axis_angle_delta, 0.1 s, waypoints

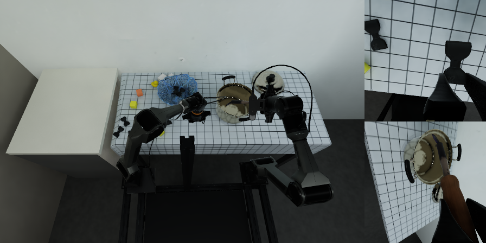R 227 -286 328, 59 0 -81, 81 0 59, 30. L 278 -25 93, 14 -3 -99, 12 -99 5, 32. Camera -197 43 1008, 46 1 -89, -3 -100 -2

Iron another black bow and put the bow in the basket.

right position: 2.0 4.8 0.9; rotation: 0.04 0.05 1.00 3.6; gripper: 0.0
left position: 1.9 5.5 1.0; rotation: -0.36 0.04 -0.93 11.2; gripper: 0.0
